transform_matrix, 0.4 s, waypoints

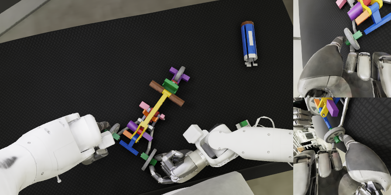R 261 31 42, 44 75 -49, 65 -64 -40, 23, tips -42 -81 195, -40 -112 196, -20 -77 100, 0 -78 94, 18 -84 82. L 391 154 43, 25 -67 -70, -55 50 -67, 21, tips -42 81 193, -41 110 193, -22 77 101, -3 78 96, 16 84 85. Camera 239 62 940, 25 -6 -97, -24 -97 0
right matrix: 0.617 0.653 0.439 0.261 0.142 -0.641 0.755 0.031 0.774 -0.404 -0.488 0.042; gripper: 0.023; thumb: -0.042 -0.081 0.195; index: -0.040 -0.112 0.196; middle: -0.020 -0.077 0.100; ring: 0.000 -0.078 0.094; little: 0.018 -0.084 0.082
left matrix: -0.798 -0.548 0.253 0.391 -0.554 0.500 -0.665 0.154 0.238 -0.671 -0.703 0.043; gripper: 0.021; thumb: -0.042 0.081 0.193; index: -0.041 0.110 0.193; middle: -0.022 0.077 0.101; ring: -0.003 0.078 0.096; little: 0.016 0.084 0.085

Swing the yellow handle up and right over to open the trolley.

right matrix: 0.592 0.675 0.440 0.250 0.164 -0.636 0.754 0.005 0.789 -0.374 -0.487 0.059; gripper: 0.025
left matrix: -0.797 -0.548 0.254 0.383 -0.555 0.500 -0.665 0.174 0.237 -0.671 -0.703 0.065; gripper: 0.024
